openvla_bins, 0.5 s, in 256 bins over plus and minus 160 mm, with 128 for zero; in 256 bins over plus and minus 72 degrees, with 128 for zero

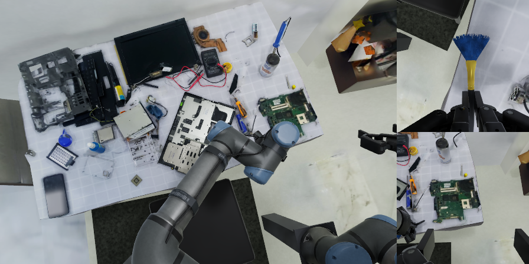R 466 -4 701, -8 -31 95, 99 -17 3, 88. L 251 67 1062, 0 21 98, -60 -78 16, 8. Camera 1111, 0 -19 -98

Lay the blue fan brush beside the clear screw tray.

128 128 128 128 128 128 255 123 128 126 128 128 130 0
